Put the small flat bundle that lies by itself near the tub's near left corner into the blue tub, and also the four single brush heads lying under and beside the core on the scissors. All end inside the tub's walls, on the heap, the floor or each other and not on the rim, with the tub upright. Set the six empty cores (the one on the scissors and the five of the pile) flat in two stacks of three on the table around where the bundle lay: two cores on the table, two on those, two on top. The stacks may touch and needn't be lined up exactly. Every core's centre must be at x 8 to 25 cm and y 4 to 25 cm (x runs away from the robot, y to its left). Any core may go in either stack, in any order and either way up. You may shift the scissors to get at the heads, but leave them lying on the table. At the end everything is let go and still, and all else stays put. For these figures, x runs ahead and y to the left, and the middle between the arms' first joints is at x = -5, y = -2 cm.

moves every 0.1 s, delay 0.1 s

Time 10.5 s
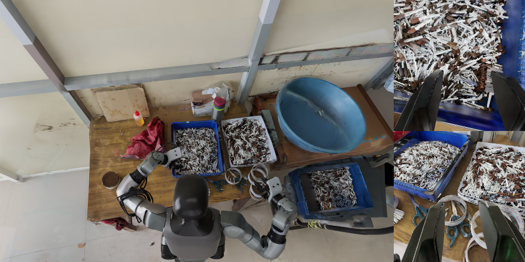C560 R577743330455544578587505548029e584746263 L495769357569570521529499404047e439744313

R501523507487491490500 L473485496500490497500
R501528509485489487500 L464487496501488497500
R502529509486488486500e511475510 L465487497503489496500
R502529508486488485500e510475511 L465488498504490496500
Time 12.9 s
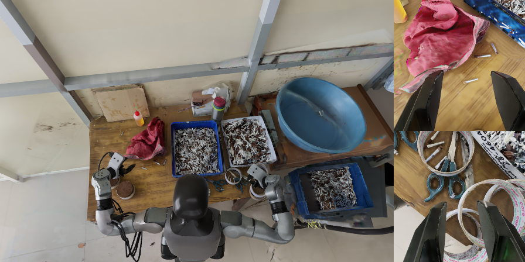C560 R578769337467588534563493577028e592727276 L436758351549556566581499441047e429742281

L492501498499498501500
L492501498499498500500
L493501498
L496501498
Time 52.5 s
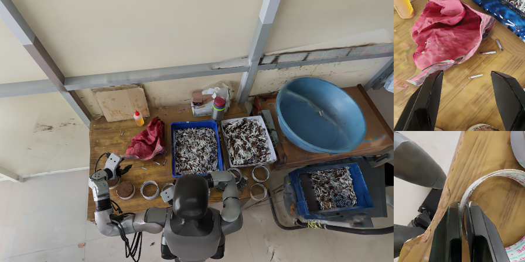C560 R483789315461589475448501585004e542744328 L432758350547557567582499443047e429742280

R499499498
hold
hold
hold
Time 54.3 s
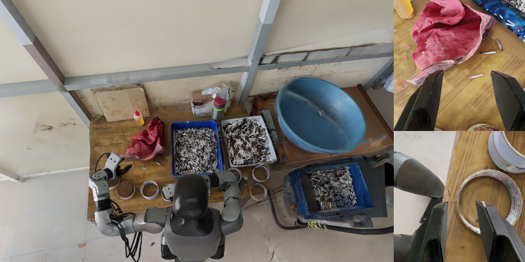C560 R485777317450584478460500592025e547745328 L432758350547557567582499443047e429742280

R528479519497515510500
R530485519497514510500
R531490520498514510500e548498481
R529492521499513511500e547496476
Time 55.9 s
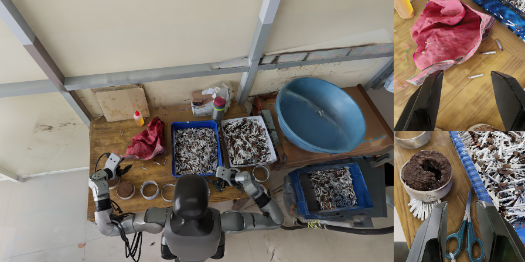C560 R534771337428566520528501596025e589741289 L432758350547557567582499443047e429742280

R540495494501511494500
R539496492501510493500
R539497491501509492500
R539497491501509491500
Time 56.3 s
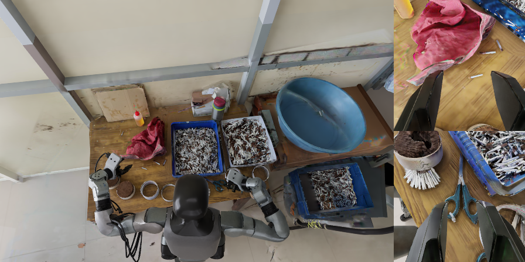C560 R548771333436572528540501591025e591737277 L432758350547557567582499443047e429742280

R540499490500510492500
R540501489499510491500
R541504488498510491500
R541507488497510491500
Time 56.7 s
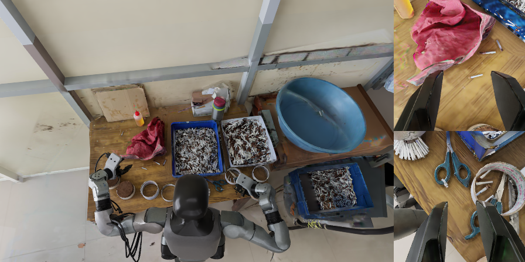C560 R561772329446577534551498586025e589736269 L432758350547557567582499443047e429742280

R528505492498507494500
R525507493498507495500
R523509492497506495500
R525512490496507495500
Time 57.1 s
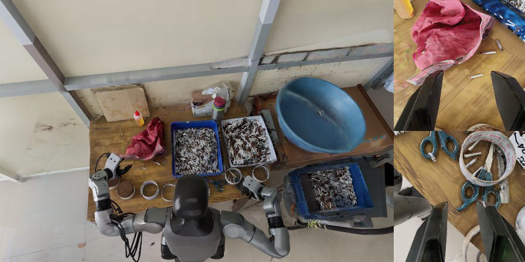C560 R570773327455581537558495582025e588735264 L432758350547557567582499443047e429742280

R517508493497505496500
R514508494498504497500
R512508494497504498500
R513509493497504498500
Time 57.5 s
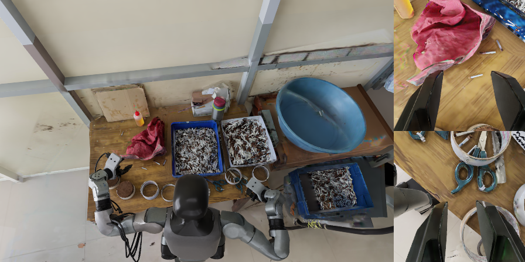C560 R575776325460584538562494578025e587735263 L432758350547557567582499443047e429742280

R510509493497503498500
R509508493497503498500
R508507494497502498500
R508507494497502499500
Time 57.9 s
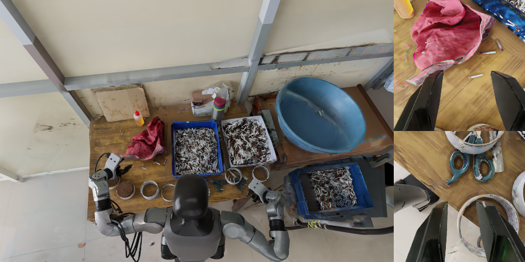C560 R578778325463585538564494577025e587736262 L432758350547557567582499443047e429742280

R508507494497502499500
R507507493497503499500
R505506494497502499500
R504504494498502499500
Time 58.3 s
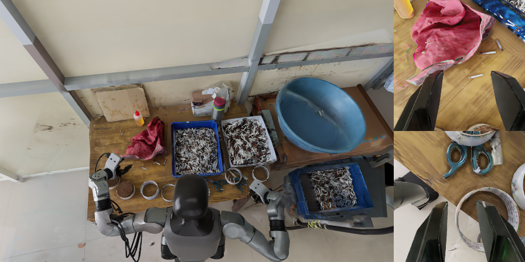C560 R580779324465586538565493576025e587736262 L432758350547557567582499443047e429742280

R503503495
R503502496
R502502497
R502502497
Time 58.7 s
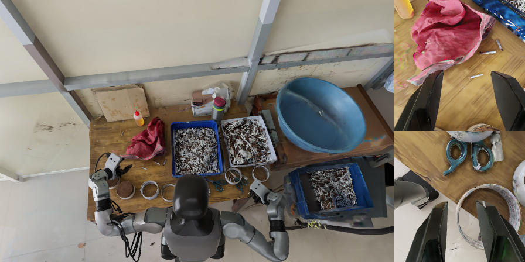C560 R581780323465586538566494575025e586736261 L432758350547557567582499443047e429742280

R501501497
R501501498
hold
hold
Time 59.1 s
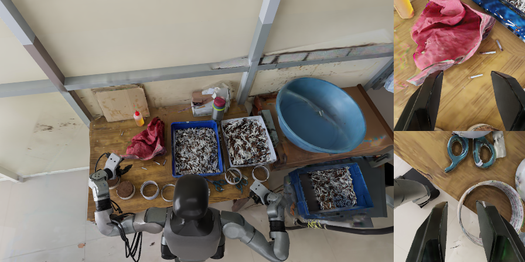C560 R581780323466586537566494575025e586735261 L432758350547557567582499443047e429742280

hold
R501508499
R501517498
R501524497
R500526497
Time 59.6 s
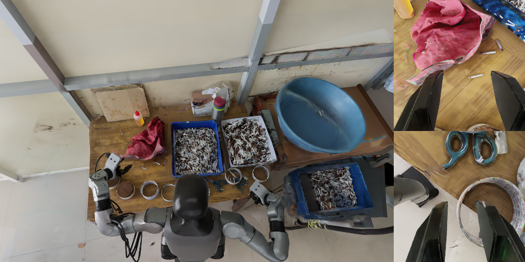C560 R582783322467587537566494575025e586736261 L432758350547557567582499443047e429742280

R499520498
R498515498
R498508498499500501475
R498505498500500501475
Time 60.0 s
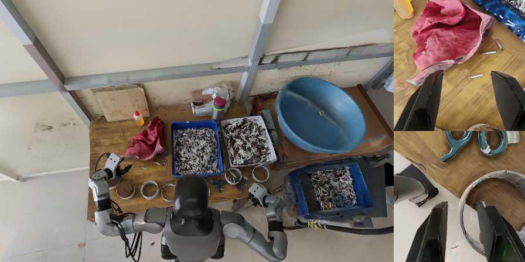C560 R582789322467587537566494575020e586738261 L432758350547557567582499443047e429742280

R498503499500500501487
R498502499
R498502499
R498502499
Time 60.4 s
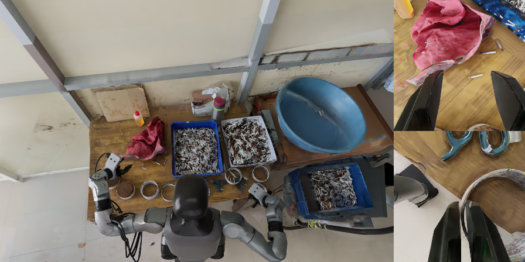C560 R582789322467587537566494575005e586739261 L432758350547557567582499443047e429742280

R499488499
R499475499
R499455501
R498443504
R499458504
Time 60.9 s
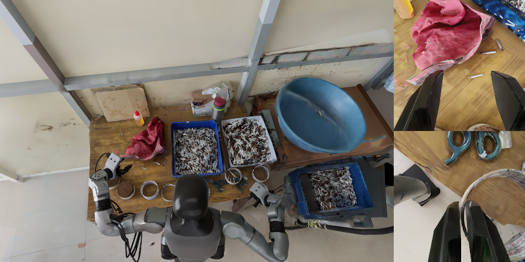C560 R582781321466587536567495574005e586736260 L432758350547557567582499443047e429742280

R499477504
R499492502
R499496501
R499497501
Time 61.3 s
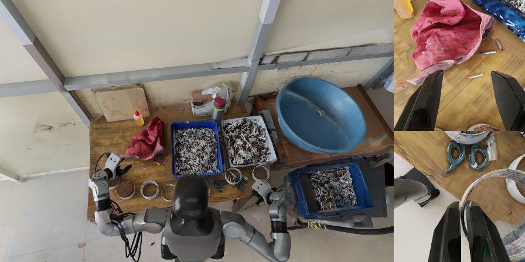C560 R582774322466587537567494574005e587733260 L432758350547557567582499443047e429742280

R500497501
R500498501
hold
hold
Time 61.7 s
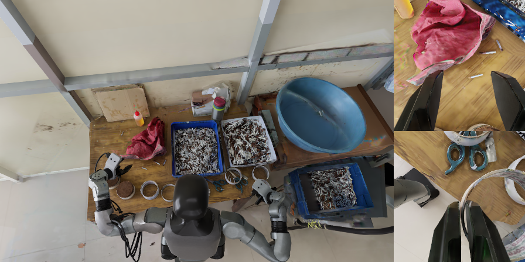C560 R582773322466586537566494574005e587733260 L432758350547557567582499443047e429742280

hold
R489495503502495503497
R479490507503491505497
R468486510504486507497
R464486511505485508497
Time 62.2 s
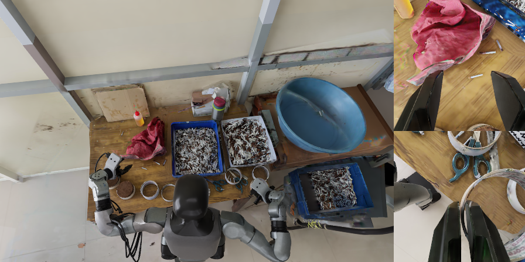C560 R577771324461584537562494578005e587733262 L432758350547557567582499443047e429742280

R461488511504484510497
R459492510503484511497e507495517
R458494510502483511497e507493520
R458496510502484511497
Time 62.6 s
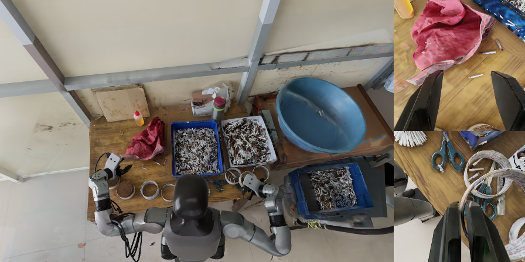C560 R565766328446578532546495589005e589733267 L432758350547557567582499443047e429742280

R459497511502485512497
R460500510501485511497
R460502509499485511497
R460503508499485511497
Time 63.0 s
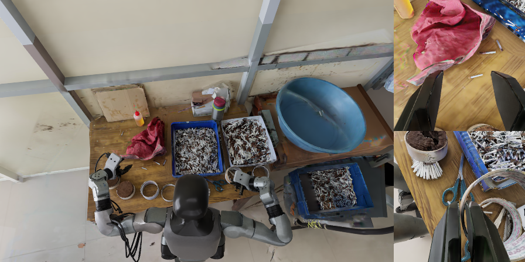C560 R550764332432569523527495596005e591732276 L432758350547557567582499443047e429742280

R461504506497486510497
R461506504496487508497
R461507501496487505497
R460508498495488504497
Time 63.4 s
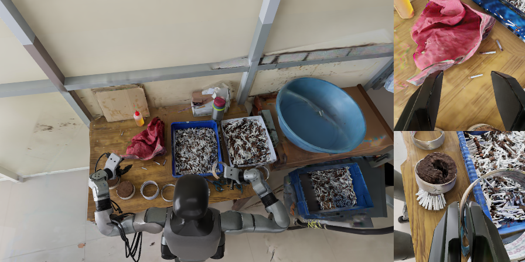C560 R536763336421561511510495599005e591734288 L432758350547557567582499443047e429742280

R461509496495488501497
R460508495496488499497
R461507493497488497497
R461507492498488496497
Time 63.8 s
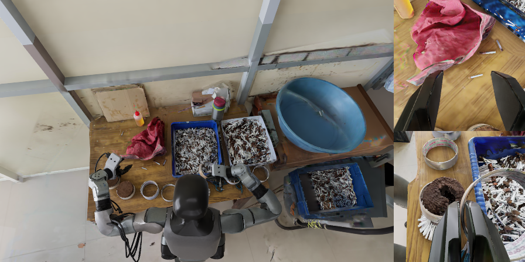C560 R521763336419558497495498600004e587739301 L432758350547557567582499443047e429742280

R462507491499489495497
R461507491499489494497
R462507490500490492497
R462506489501491491497
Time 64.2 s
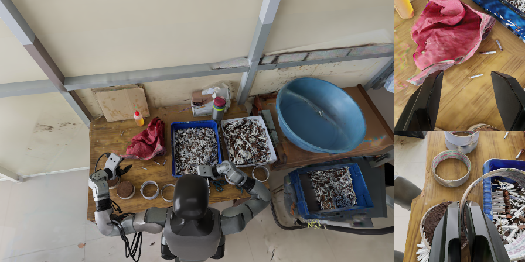C560 R507764333422561485481500598004e578742313 L432758350547557567582499443047e429742280

R464507489501492491497
R464507488502491491497
R464507489503492490497
R464506490504492489497
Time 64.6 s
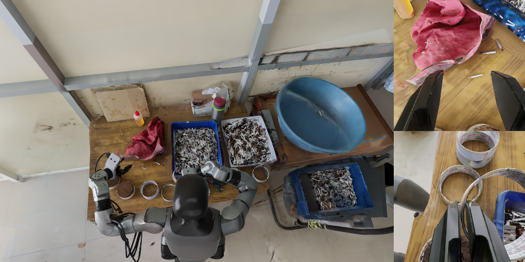C560 R494765328430567477470501595004e565742324 L432758350547557567582499443047e429742280

R464506490504493489497
R465506491504493489497
R465506492505493490497
R464505493506493490497
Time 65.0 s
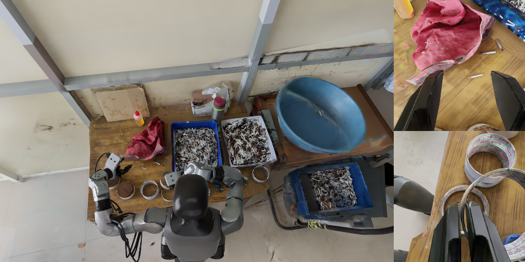C560 R480766322440575472460502592004e548739330 L432758350547557567582499443047e429742280

R464505492506493491497
R464504492506493491497
R477503497505496494497
R479506498505496495497
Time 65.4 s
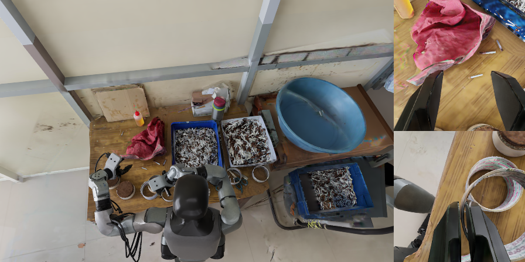C560 R468767318450581471452502588004e532734330 L432758350547557567582499443047e429742280

R480508497505496495497
R477508495506494495497
R486506500505497497497
R493509502504498498497
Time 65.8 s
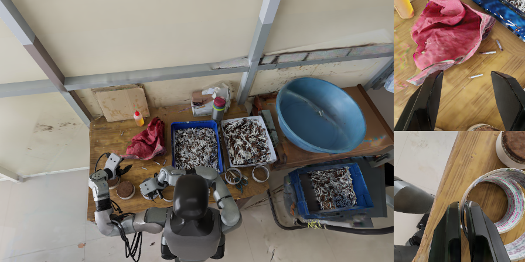C560 R461769316455585471448502586004e524732327 L432758350547557567582499443047e429742280

R496511502503499499497
R496512500503498499497
R496510500504498499497
R496508500504498499497
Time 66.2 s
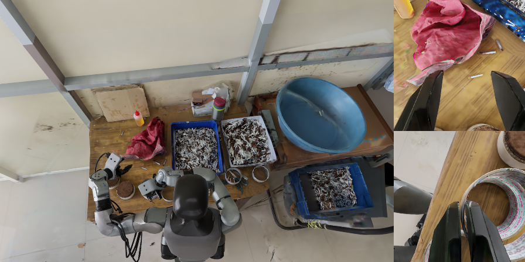C560 R460773316457585471448503585004e522733326 L432758350547557567582499443047e429742280

R497507500504498499497
R497507500503498499497
R497506500503498499497
R497506500503498500497
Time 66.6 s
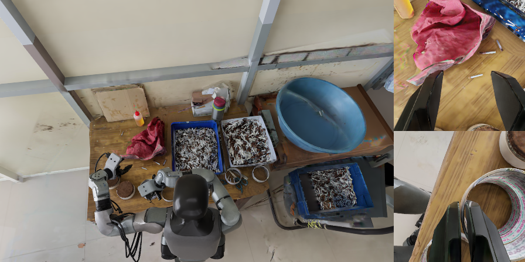C560 R459775316457586471448503585004e522734325 L432758350547557567582499443047e429742280

R498504500503499500497
R498503500504498500497
R498501500504498499497
R499501500503498499497
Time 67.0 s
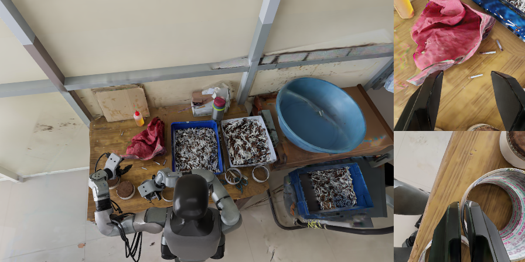C560 R459776316457586471448502585004e521734325 L432758350547557567582499443047e429742280

R499501500503499499497
R499500500503499500497
hold
hold
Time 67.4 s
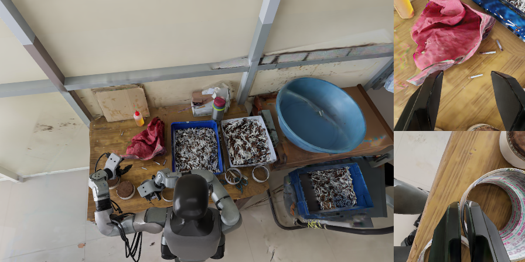C560 R459777316457586472447501585004e521734325 L432758350547557567582499443047e429742280

hold
hold
hold
hold
R500500500500500500523
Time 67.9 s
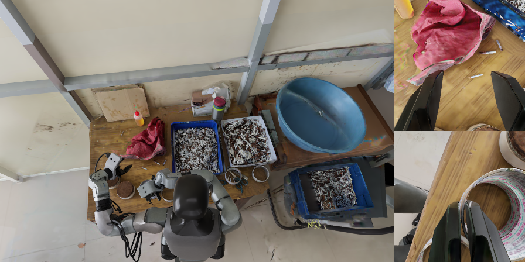C560 R459777316458586473447500585004e521734325 L432758350547557567582499443047e429742280

R500500500500500500523
R500500500500500500516
hold
hold
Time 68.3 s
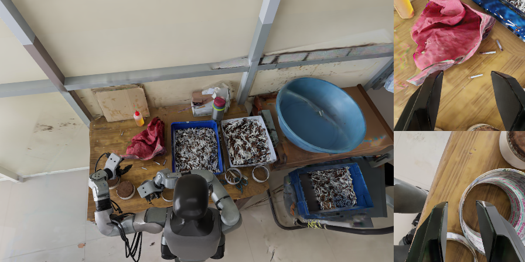C560 R459777316458586473447500585025e521734325 L432758350547557567582499443047e429742280

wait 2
R501485500499504502500
R501470501497508504500
R513470505496511506500
R525481509495512507500
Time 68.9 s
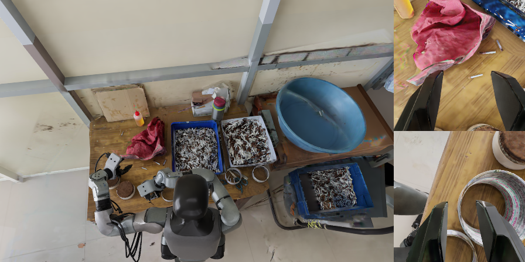C560 R459771317454585475451499587025e523733326 L432758350547557567582499443047e429742280

R535491512496512507500
R536494510497510507500
R536495511498510507500
R535496511498510507500
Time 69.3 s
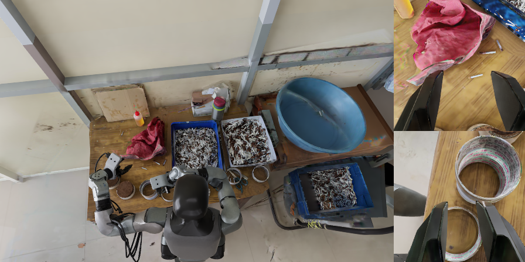C560 R471769322444580479466500594025e536738329 L432758350547557567582499443047e429742280

R535496511498510507500
R535496511498509507500
R535496512499509507500e545506491
R534496512499509508500e545504487
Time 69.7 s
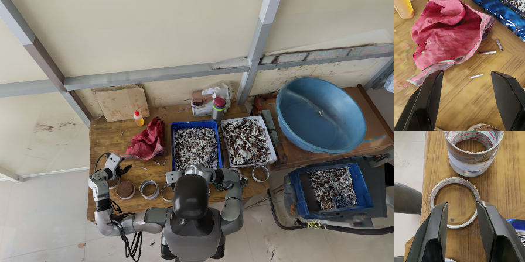C560 R484769328436576486479501598025e551744328 L432758350547557567582499443047e429742280

R533496511499509508500
R532496510499509509500
R533496511500509508500
R534496511500509507500
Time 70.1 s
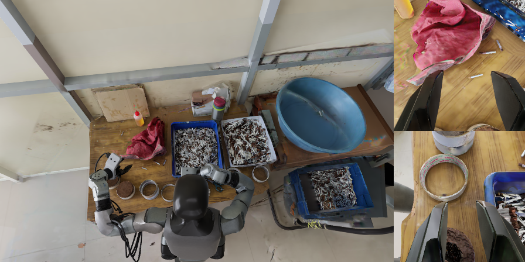C560 R497769333430571494493501600025e566746321 L432758350547557567582499443047e429742280

R534496512501509506500
R534495512502510506500
R535496513502510505500
R536495512502510504500
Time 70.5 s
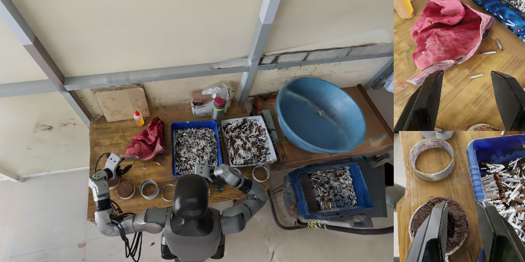C560 R510769337425566503505502600025e578746311 L432758350547557567582499443047e429742280

R537496512502510503500
R538497513502511501500
R539497512502511500500
R540497511502511499500
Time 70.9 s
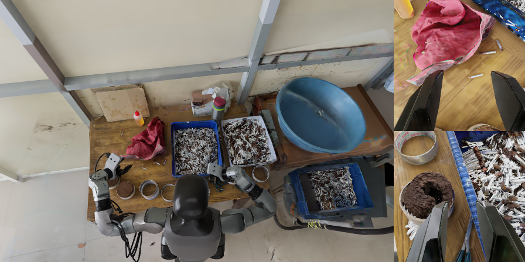C560 R523770340425565513518502598025e585744301 L432758350547557567582499443047e429742280

R541498510502511498500
R541497509502511497500
R541497508501511496500
R542498507500511495500
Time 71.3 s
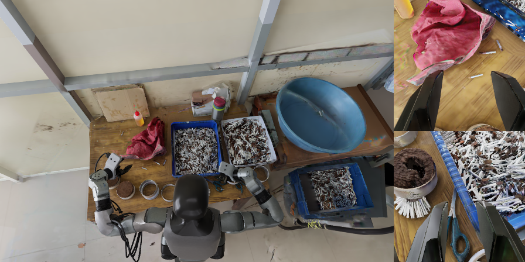C560 R537770343429567522531501595025e589740292 L432758350547557567582499443047e429742280

R542498506500511494500
R543499505499512493500
R544499505499512493500
R544499504499511492500
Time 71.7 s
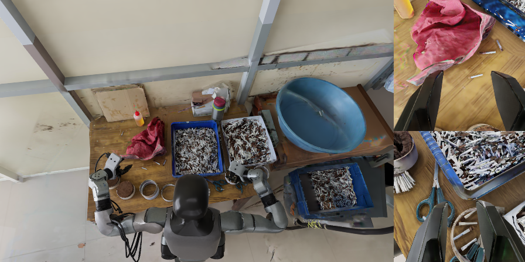C560 R551771344437572530543500590025e591736287 L432758350547557567582499443047e429742280

R544501504498511492500
R544502503498511492500
R544505503497512492500
R544508502497512492500
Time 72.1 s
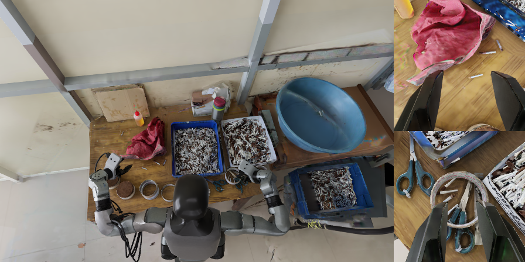C560 R565772345448578535554498584025e591734284 L432758350547557567582499443047e429742280

R540510502497511492500
R535511501497510493500
R529511500496508494500
R519508498497505496500
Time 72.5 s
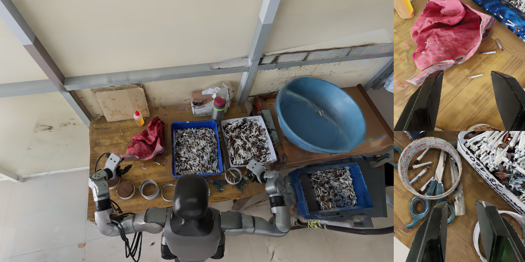C560 R577775346458582539564496577025e591733283 L432758350547557567582499443047e429742280

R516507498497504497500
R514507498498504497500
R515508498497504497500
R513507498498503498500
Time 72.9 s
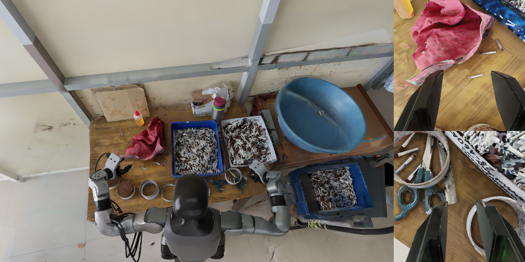C560 R581778346463584539567496574025e591734284 L432758350547557567582499443047e429742280

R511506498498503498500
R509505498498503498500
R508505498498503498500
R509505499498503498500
